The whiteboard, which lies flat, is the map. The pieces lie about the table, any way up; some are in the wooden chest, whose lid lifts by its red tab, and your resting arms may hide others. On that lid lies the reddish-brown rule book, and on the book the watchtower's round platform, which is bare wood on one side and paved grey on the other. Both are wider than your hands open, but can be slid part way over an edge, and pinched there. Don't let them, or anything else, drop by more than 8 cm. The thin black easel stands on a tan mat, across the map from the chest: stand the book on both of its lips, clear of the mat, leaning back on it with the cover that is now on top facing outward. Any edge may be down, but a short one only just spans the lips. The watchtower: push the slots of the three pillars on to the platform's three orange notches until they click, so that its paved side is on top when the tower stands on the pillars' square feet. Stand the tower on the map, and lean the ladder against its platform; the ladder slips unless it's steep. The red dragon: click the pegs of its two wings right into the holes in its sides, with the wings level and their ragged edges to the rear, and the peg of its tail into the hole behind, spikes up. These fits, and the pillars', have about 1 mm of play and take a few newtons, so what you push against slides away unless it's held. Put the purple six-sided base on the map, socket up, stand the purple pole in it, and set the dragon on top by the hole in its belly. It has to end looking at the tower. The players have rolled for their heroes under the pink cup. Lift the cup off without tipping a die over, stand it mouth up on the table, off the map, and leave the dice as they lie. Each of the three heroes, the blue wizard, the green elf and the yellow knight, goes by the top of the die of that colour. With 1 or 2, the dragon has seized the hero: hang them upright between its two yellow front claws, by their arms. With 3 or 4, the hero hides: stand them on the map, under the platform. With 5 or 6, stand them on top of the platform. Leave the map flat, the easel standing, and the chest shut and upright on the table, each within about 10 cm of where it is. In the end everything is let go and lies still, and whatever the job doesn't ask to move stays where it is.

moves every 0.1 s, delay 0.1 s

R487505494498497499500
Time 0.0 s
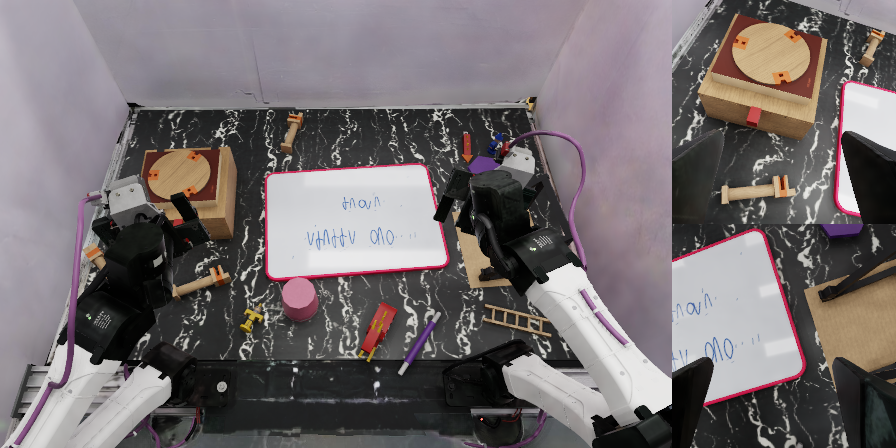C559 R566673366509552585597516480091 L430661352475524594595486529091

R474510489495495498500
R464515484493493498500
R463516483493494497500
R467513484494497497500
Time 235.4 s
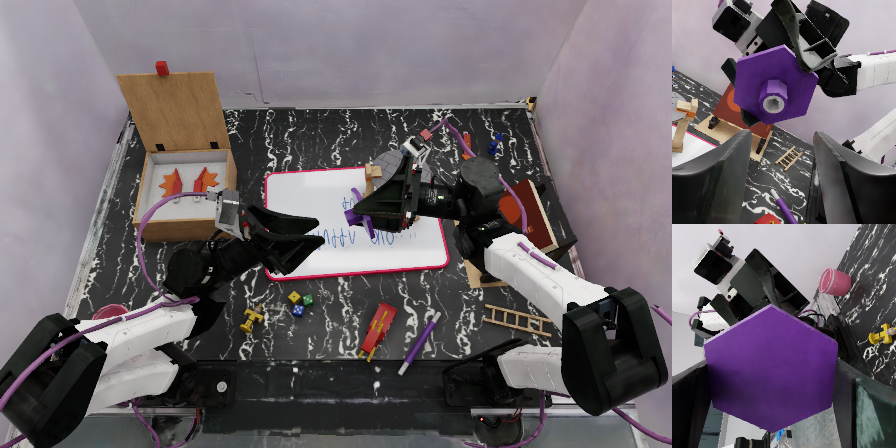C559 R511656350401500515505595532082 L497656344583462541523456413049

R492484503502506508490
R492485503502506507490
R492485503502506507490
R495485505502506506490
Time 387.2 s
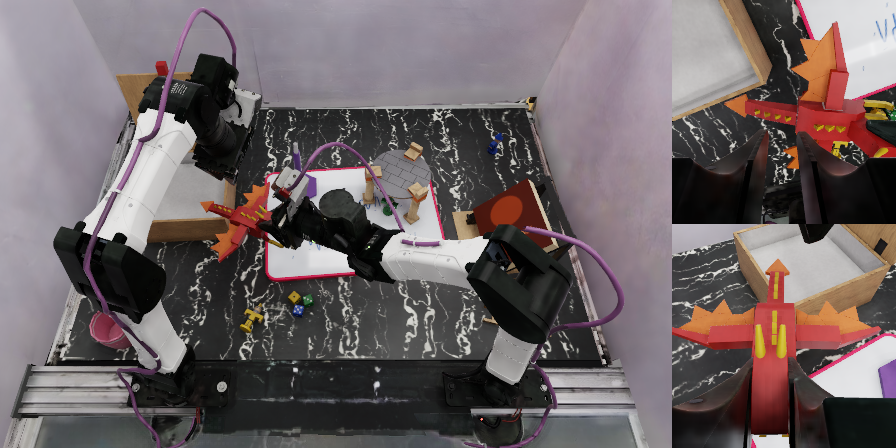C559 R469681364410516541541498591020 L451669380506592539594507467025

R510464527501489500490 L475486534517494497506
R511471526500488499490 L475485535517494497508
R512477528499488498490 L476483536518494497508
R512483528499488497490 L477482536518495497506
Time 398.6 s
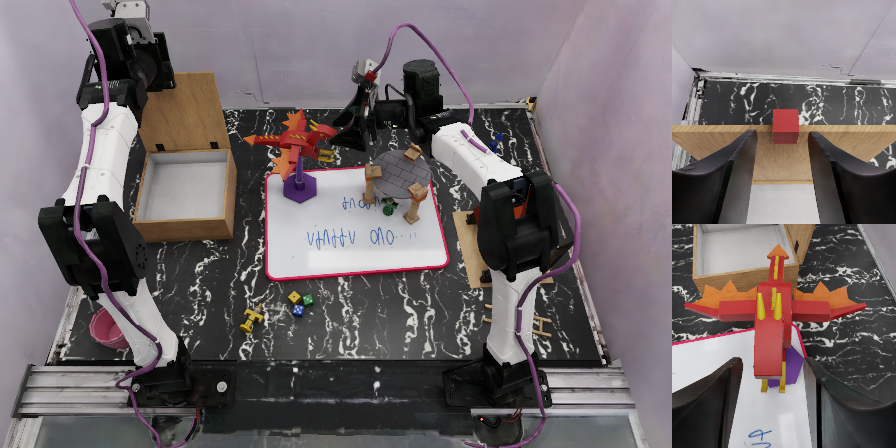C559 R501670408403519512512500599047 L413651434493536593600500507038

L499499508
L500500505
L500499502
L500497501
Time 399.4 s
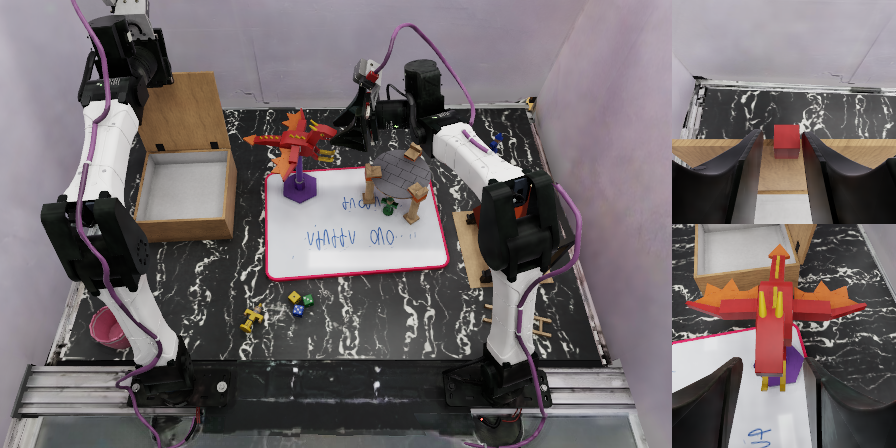C559 R501670408402519512512499599047 L413651436493534594600500507032

L500502499499500500493
L500502499499500500493
L500502499499500500493
L500502499499500500493
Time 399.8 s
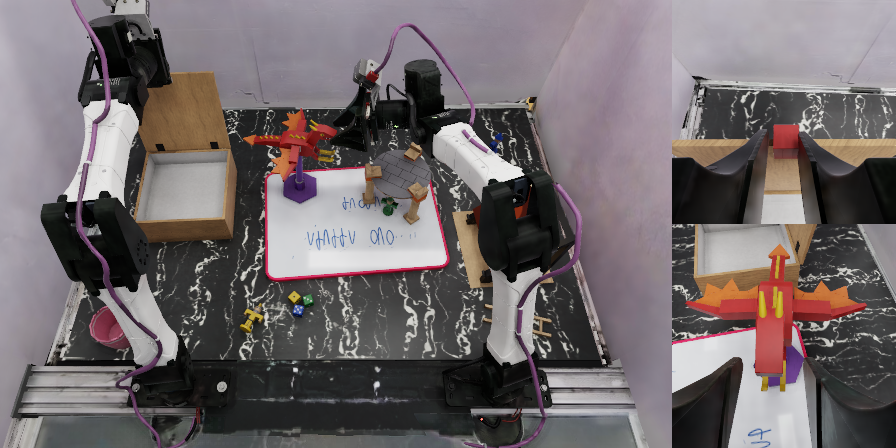C559 R501670408402519512512499599047 L413651436494534594600500507021

L500502499499500500493
L500502499500500500493
L500502499500500500495
L500502499500500500495
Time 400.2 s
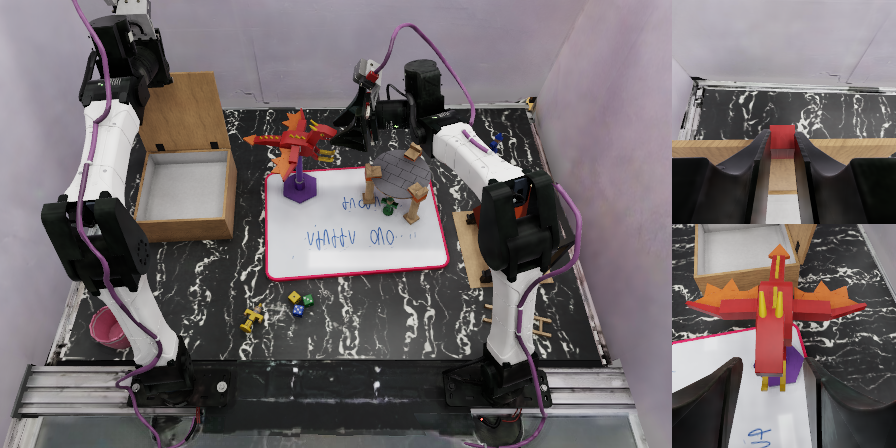C559 R501670408402519512512499599047 L414651436494534594600500506018

L500502499499500500506
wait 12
R500486495497501499500 L501501488
R500472490494501498500 L502500476
R501458486492501497500 L502500465498500500500
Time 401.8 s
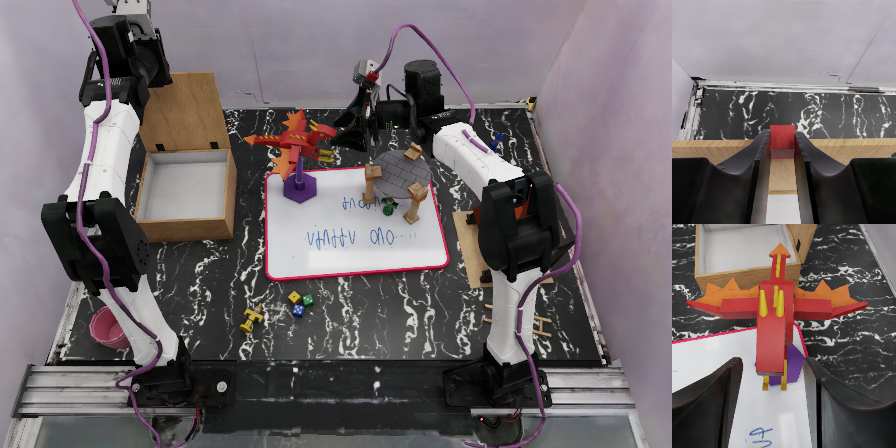C559 R501670408403520511512501599047 L414651436494534594600500506018

R501456490495502498500 L502501467497500499500
R501453485494501498500 L502503466496500499500
R501459479490501497500 L502504465496500499500
R500460476487501497500 L502506459496500499500
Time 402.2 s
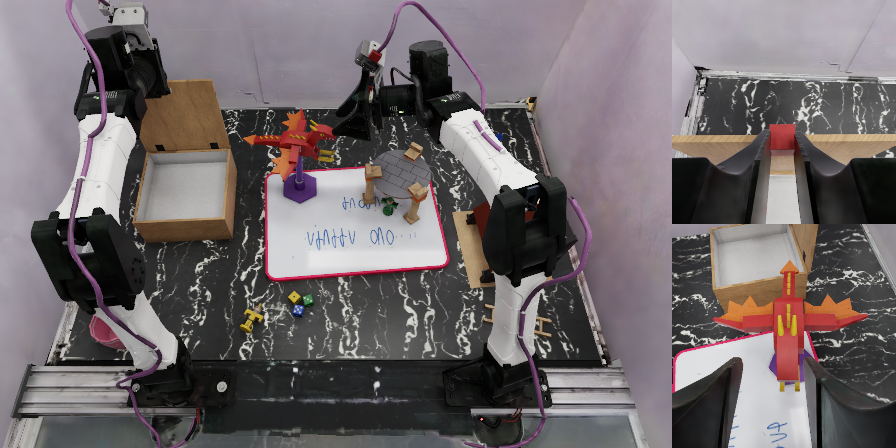C559 R503656404403522511513507599047 L414650426493535594600501507018

R499470480489501497500 L501506466496500499500
R500470476487501498500 L502508467496500499500
R500469473485502498500 L501510466497500499500
R499464470483502499500 L502512461497500499500
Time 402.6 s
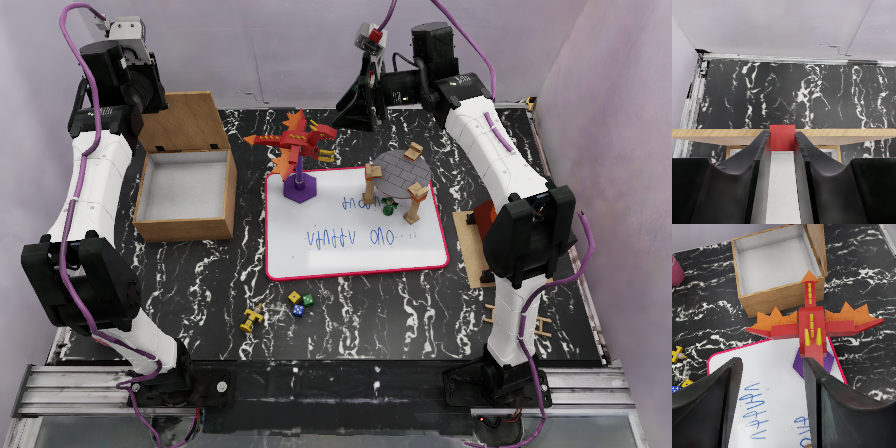C559 R503648399404525509513515598047 L415651418493537593600501507018

R499468474487501499500 L501511468497501499500
R496466472486501501500 L501513469497501499500
R494466470483501501500 L501516468
R493468469481501502500 L502518463497500499500
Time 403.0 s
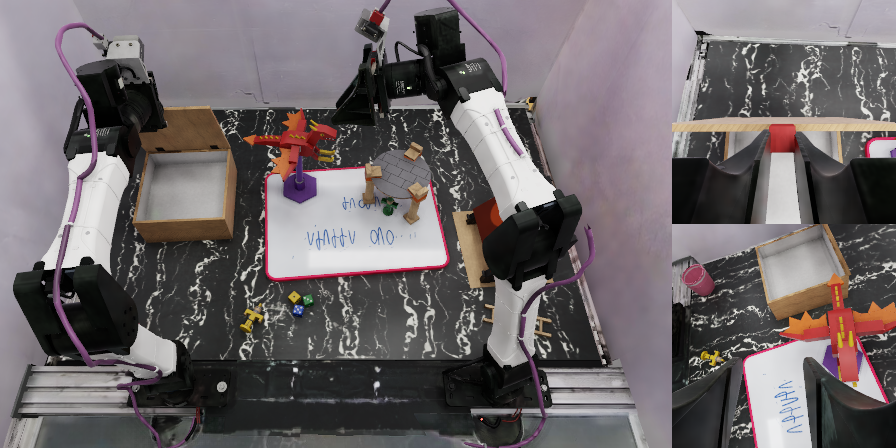C559 R502639392404526507515528595047 L416654408493539592600501507018

R489465468479501503500 L502523461497500499500
R486468468477501504500 L501525463497500499500
R486472472479501504500 L501524467
R483470471479501504500 L501526469498501499500
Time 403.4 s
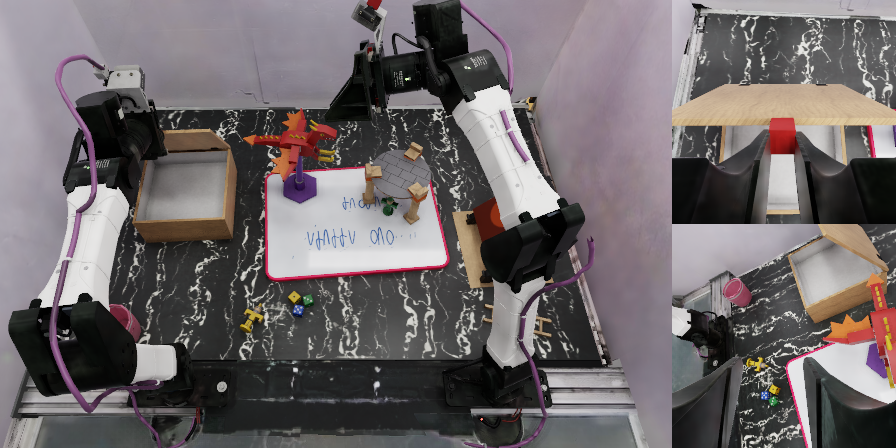C559 R499630383403525504515545588047 L416660396493542591600501507018

R480466469479501505500 L501527471498501500500
R481465470482501505500 L501526474
R479465469482502505500 L501528476
R479465469484503505500 L500527480500500499500
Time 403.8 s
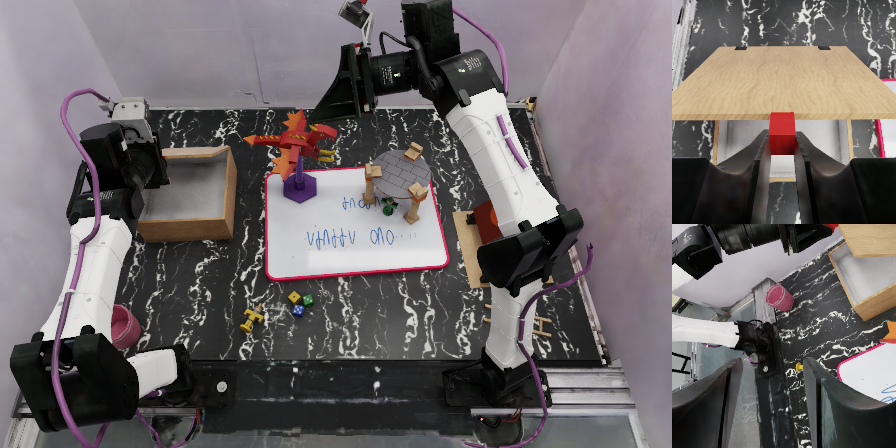C559 R494623374403523499514563576047 L417669387493545589600501507018

R478462469485504505500 L500528480
R483468477490504505500 L500519487
R484470477491505504500 L500520489501500499500
R483472476491506503500 L499521490
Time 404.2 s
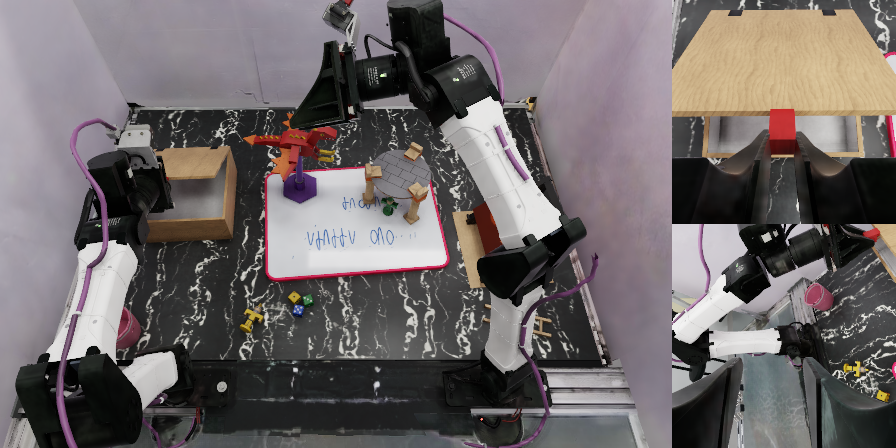C559 R488616364402521496513575565047 L418678380493547588600501507018

R480473470489506502500 L500528487501500499500
R482478476492505502500 L500524490
R484482474492507500506 L499524492500500500500
R485486473491509498506 L499525494
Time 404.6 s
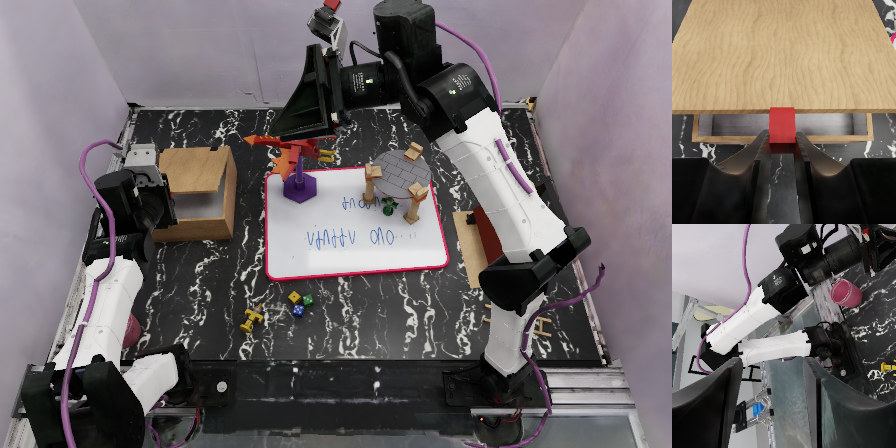C559 R482610353402520496515582555048 L418687376494549587600501507018

R483489467490510496505 L499532492501500499500
R481501464489510492500 L499535494
R482513468489511488500 L499532497501500499500
R485520479491512487500 L499526499
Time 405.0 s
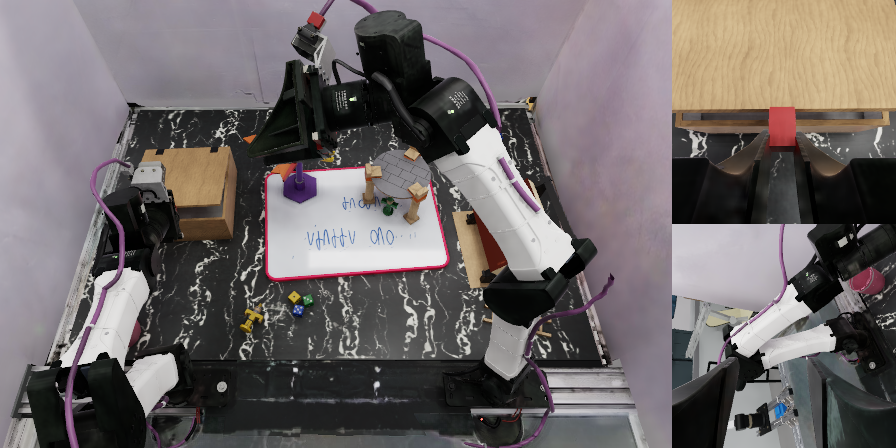C559 R477609342403525498522586547052 L418696373494550586600501507018

R485530487492512484508 L499522500
R486535492494512483508 L499517501501500500500
R487535495495510484505 L499513502
R485541498496509483500 L499511502
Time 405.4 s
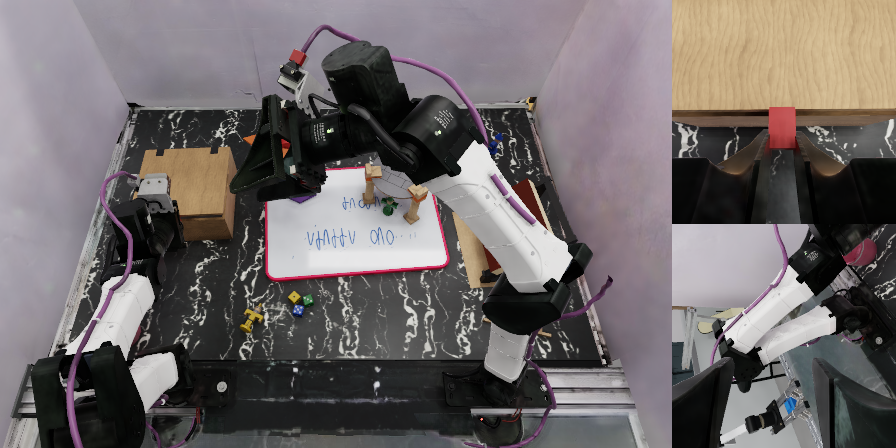C559 R473618332409542502540584537060 L418704372494551586600501507018

R483548501496508482500 L499509502
R481552503496507481500 L499507502
R481556504495506480507 L499504502
R482557504495506480507 L499502502
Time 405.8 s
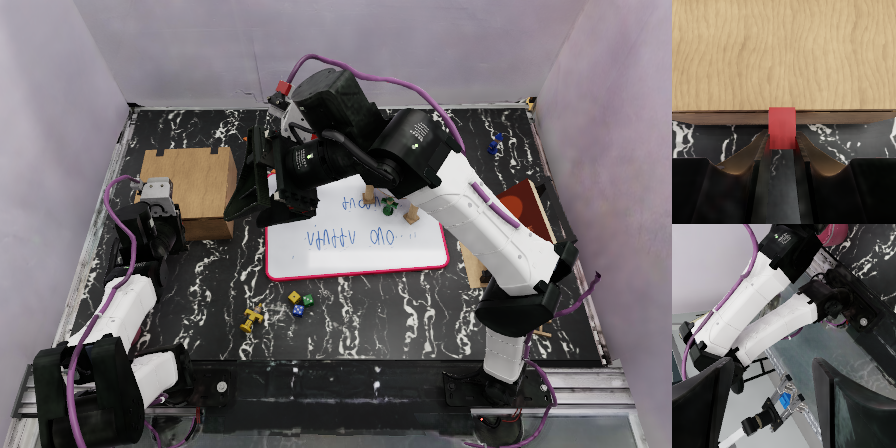C559 R471628329416555504553579533061 L418706372494551586600501507018

R483555504495506481506 L499501502
R485554503495506482500 L499501502
R485554503495506482500 L499500502
R485554504495506482500 L499500502
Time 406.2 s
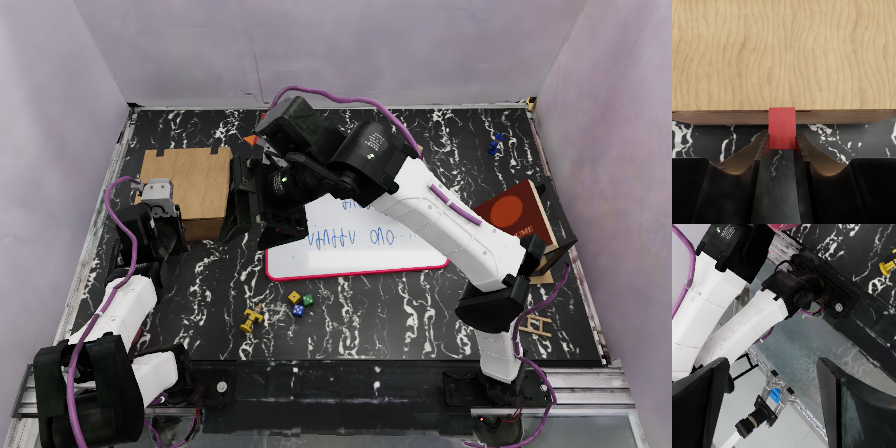C559 R468643328428569503567569526067 L418707372494551586600501507018

R485557505494507482500 L499499502
R486558505494507482500 L499498502
R488557504494508482500 L499497502
R489557504493509483500 L499497502
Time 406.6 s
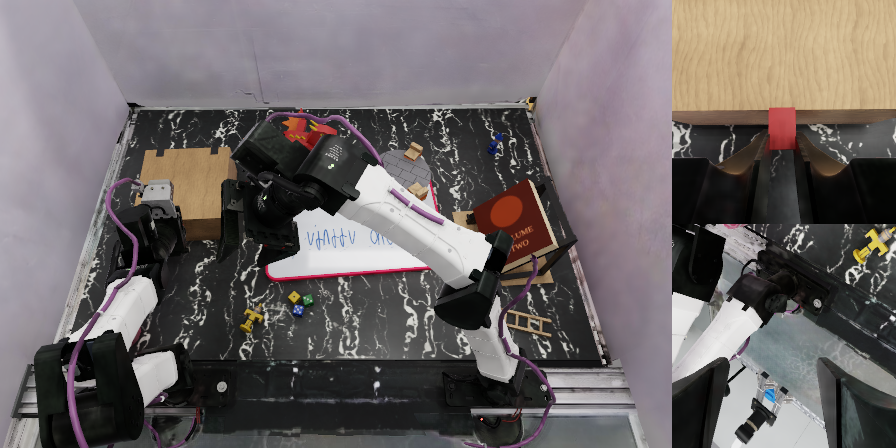C559 R465657328440580501579558519067 L418707372494551586600501507018

R490558504492510483500 L499497502
R491555505492510484500 L499497502
R493558506491511483500 L499497502
R493562506490512482500 L499497502
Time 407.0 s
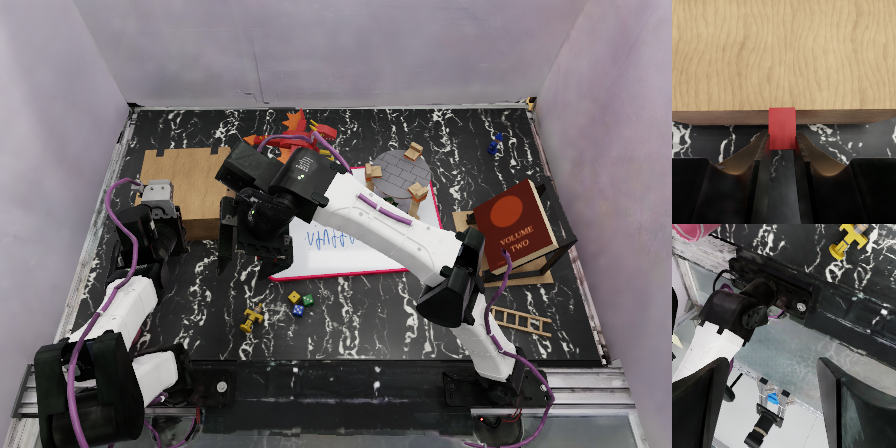C559 R463670328452588498587548509067 L418707372494551586600501506018

R494555505491512484500 L499497502
R495553505491514485500 L499497502
R496551506491515485500 L499497502
R497542506493513487500 L499497502
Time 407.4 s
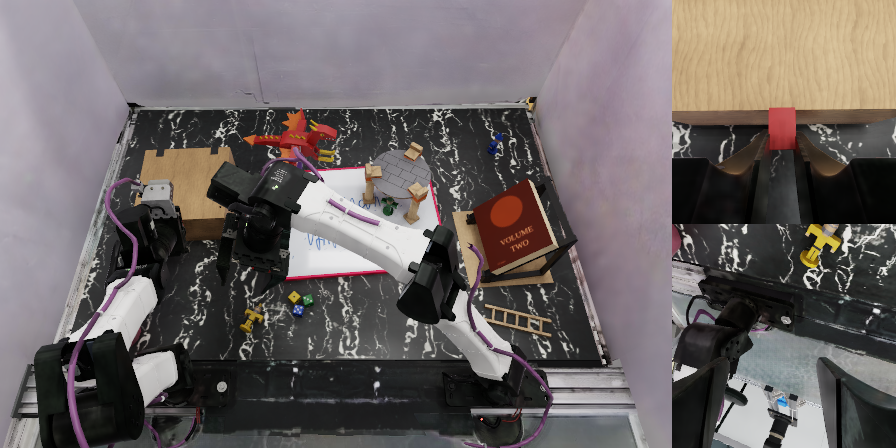C559 R462684329465593493593535495067 L418707372494551586600500506018

R499550507491515485500 L499497502
R501553509490517484500 L499497502
R502542508492515487500 L499497502
R502542508492515487500 L499497502
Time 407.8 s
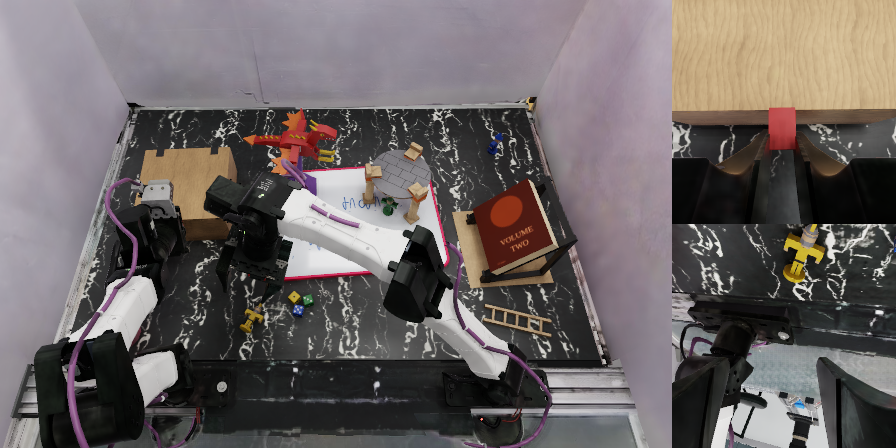C559 R461696329474596489595523481067 L418707372494551586600500506018

R503538509493515488500 L499497502
R503537509493515489500 L499498502
R503533507494512490500 L499498502
R503531505495509491500 L499497502
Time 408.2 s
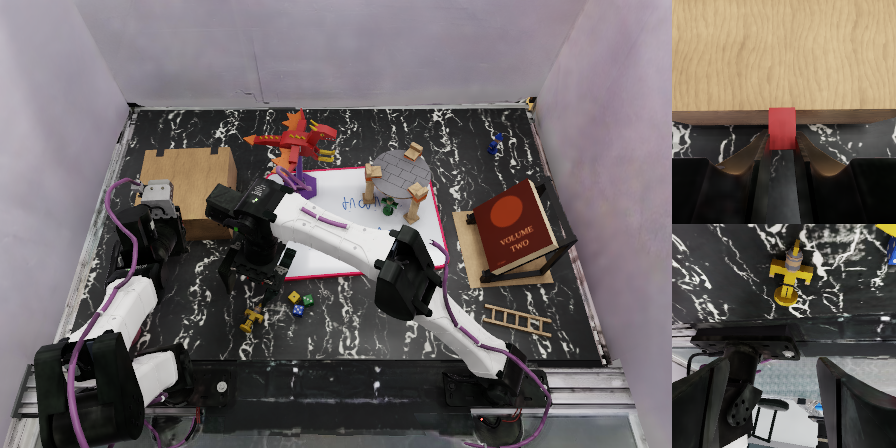C559 R461703331480597486594515468067 L418707372494551586600500506018

R503530503496507491500 L499497502
R503529502496505491500 L499497502
R503527502497504492500 L499497502
R503525501497504492500 L499497502
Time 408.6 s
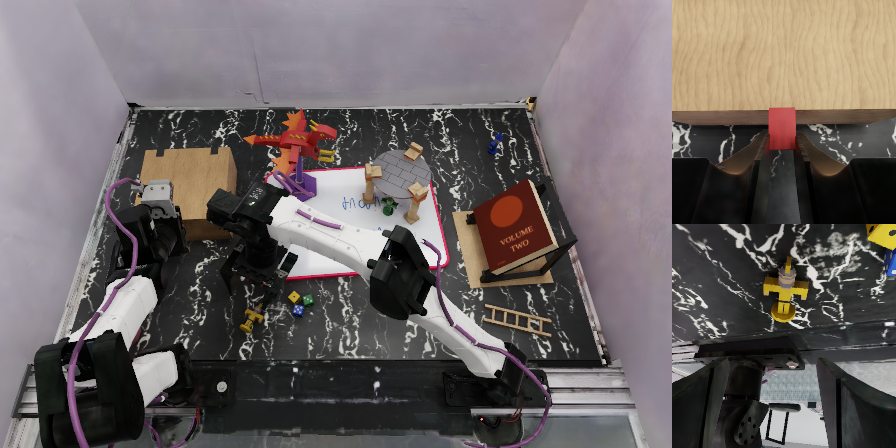C559 R461708332484597485592510463067 L418707372494551586600500506018

R504524500497503492500 L499497502
R503523500497503493500 L499498502
R503524500497503493500 L499498502
R505521499497502493500 L499497502
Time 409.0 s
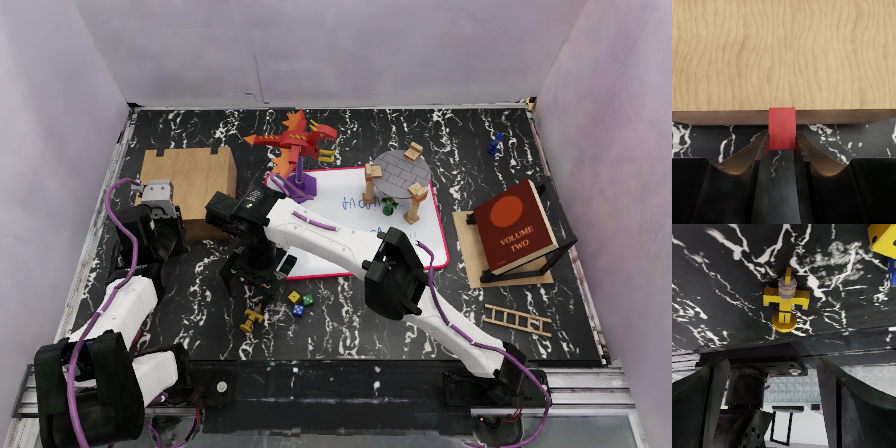C559 R461711332485598484592507461067 L418707372494551586600500506018

R505518500497502494500 L499497502
R504516500498502494500 L499497502
R504515500498501495500 L499497502
R504515500498501495500 L499497502
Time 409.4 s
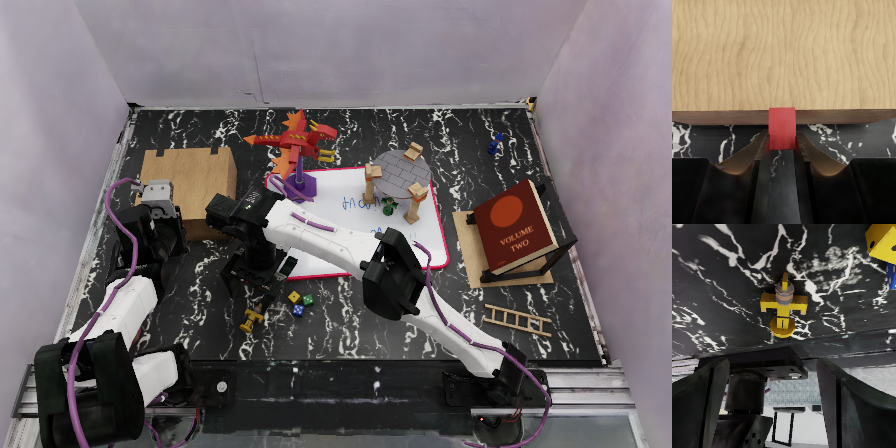C559 R461712332486598483592506460067 L418707372494551586600500506018

R505516500498501494500 L499497502
R505515500498501495500 L499497502
R504510500499501496500 L499497502
R503503499 L499497502
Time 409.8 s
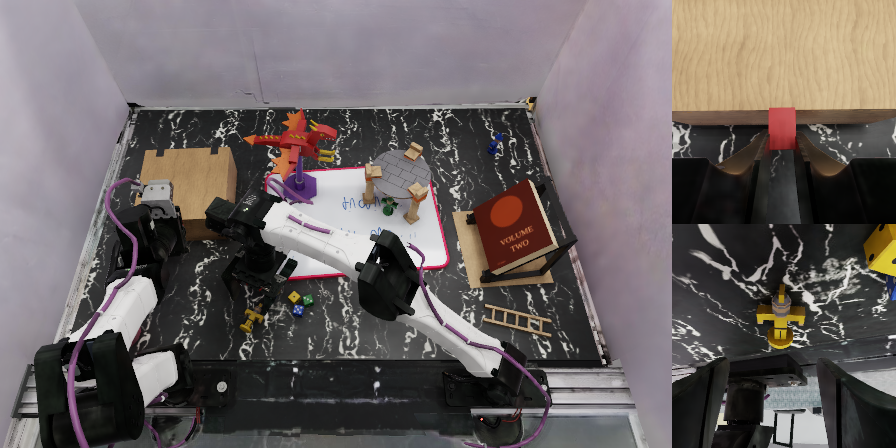C559 R461716332490598482592502460067 L418707372494551586600500506018

R502499500 L499497502
L499497502
L499497502
L499498502
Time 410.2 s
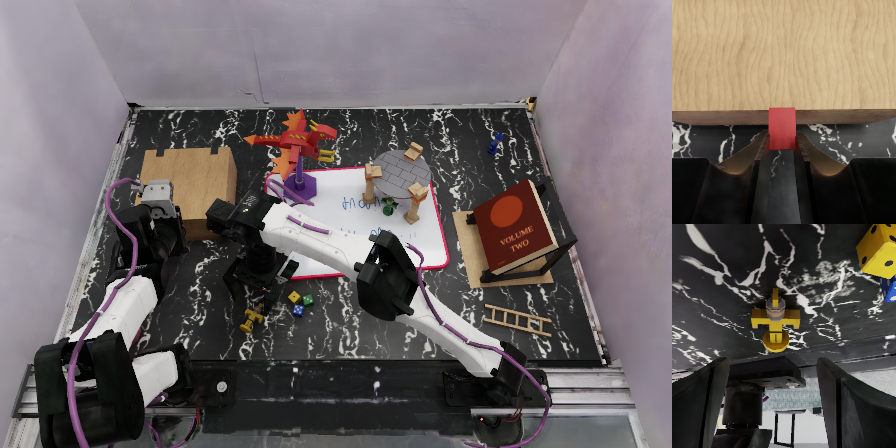C559 R462716332491598481591501459067 L418707372494551586600500506018

R500510499500501501500 L499498502501500500514
R500522497499502501500 L499497502501500500512
R499526497 L500498501500500500521
R490514500501502505500 L503502497498501499511
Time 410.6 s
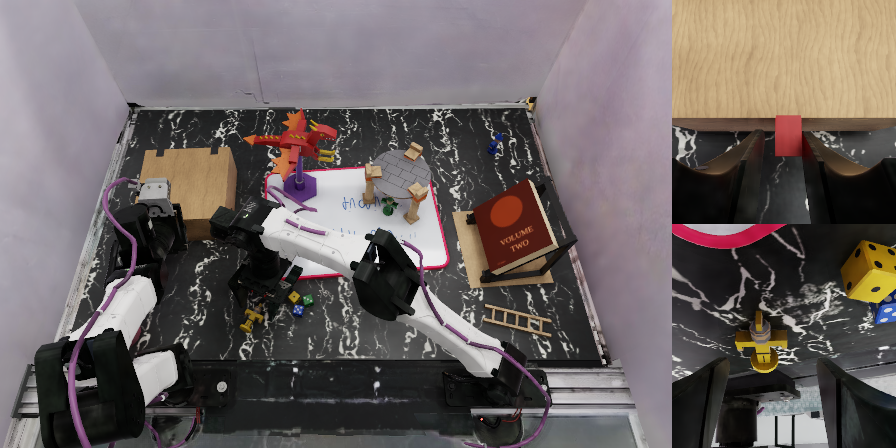C559 R465724330497598478591494459067 L417706373493548587600501508032

R484499503503501509500 L505500488497501499509
R484496502503501509500 L505495480497501499500
R490497500502500506500 L505492475497501499500
R491497500502500505500 L505495473496501499500
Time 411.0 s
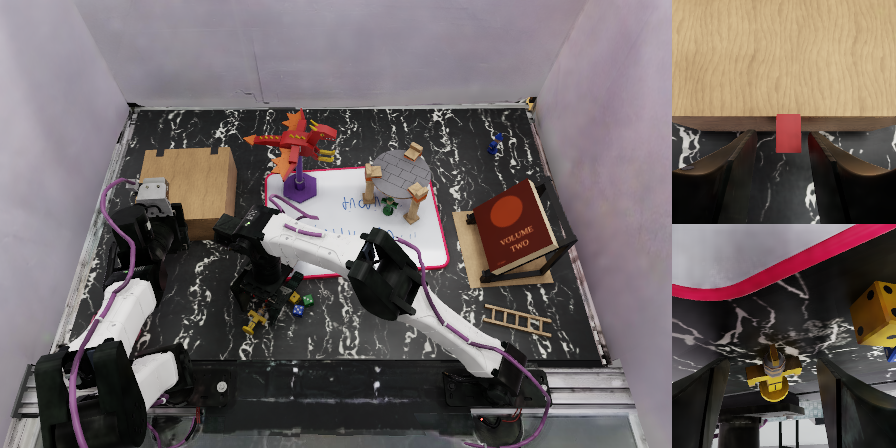C559 R464728330494598479590496457067 L417702372493546589600501508041

R492497500502500504500 L505504473493501498500
R494497499502500503500 L506513478491502498500
R495497499501500503500 L506515480490502498500
R496497499501499503500 L505514482491502498500
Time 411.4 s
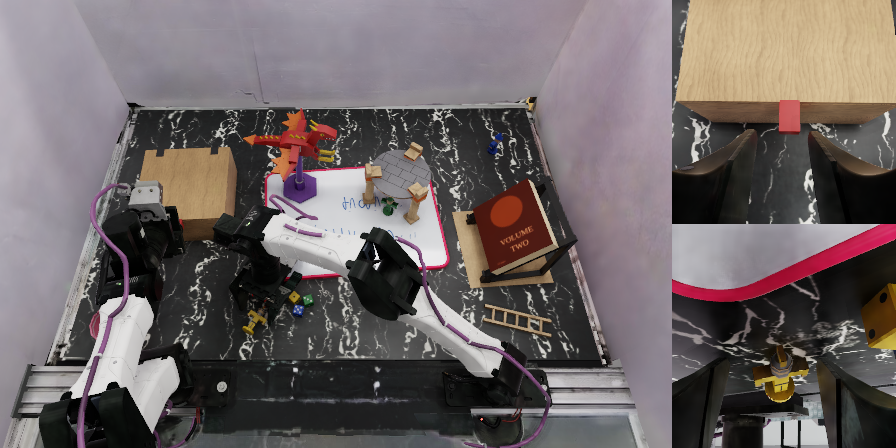C559 R463728331492598479590498456067 L417698367492544589600501509042

R496497498501499503500 L505511482492502498500
R496497498 L504506483494502499500
R496497498 L505505483495502499500
R497497499 L505506484494502499500
